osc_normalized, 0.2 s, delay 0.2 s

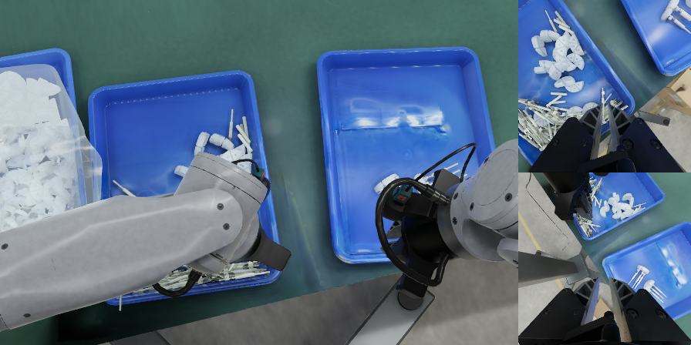R 293 -147 148, 14 31 -94, 91 -42 0, 13. L 318 29 60, 14 -9 -99, -52 -86 1, 7. Camera 105 15 887, 36 -2 -93, -5 -100 0

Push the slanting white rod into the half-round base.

[0.000, 0.000, 0.000, 0.000, 0.000, 0.000, 0.70, -0.002, 0.001, -0.006, 0.000, 0.000, 0.000, 0.83]
